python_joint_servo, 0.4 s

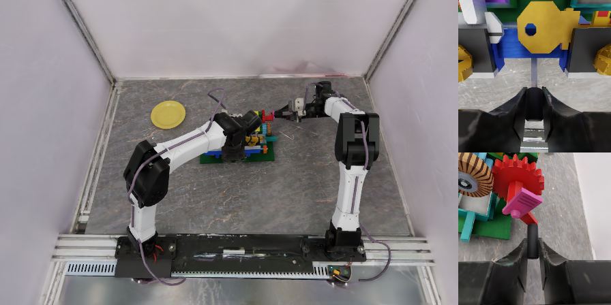R joints -1 133 98 -35 -75 -101, 493 -152 79, 9 96 -25, 87 5 50, 15. L joints -48 112 93 -58 -15 -49, 285 20 98, 32 1 -95, 5 -100 0, 19. Camera -160 0 962, 48 4 -88, 2 -100 -3
right.servo_j([-0.015, 2.329, 1.702, -0.612, -1.302, -1.769])
right.gripper.move(0.015)
left.servo_j([-0.835, 1.960, 1.624, -1.016, -0.259, -0.851])
left.gripper.move(0.019)

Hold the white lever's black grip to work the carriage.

right.servo_j([-0.021, 2.249, 1.451, -0.492, -1.325, -1.780])
right.gripper.move(0.000)
left.servo_j([-0.842, 1.948, 1.609, -0.980, -0.278, -0.856])
left.gripper.move(0.000)
